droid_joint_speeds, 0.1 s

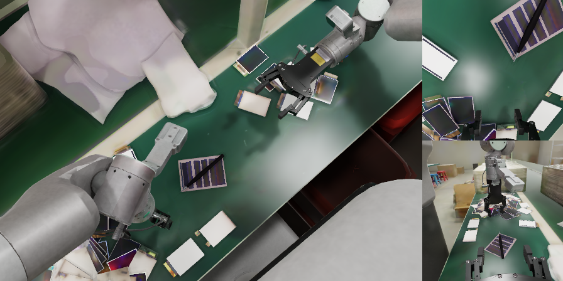R joints 58 70 -105 -75 85 -47 80, 304 -242 138, 0 100 -9, 100 0 0, 60. L joints -105 23 127 -111 -127 52 28, 296 76 53, 0 0 -100, -89 -45 0, 51. Camera 138 54 844, 24 -20 -95, -65 -76 0

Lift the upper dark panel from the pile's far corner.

[0.00, 0.00, 0.00, 0.00, 0.00, 0.00, 0.00, 0.14, -0.06, 0.42, 0.13, 0.41, -0.06, 0.08, -0.15, 0.29]
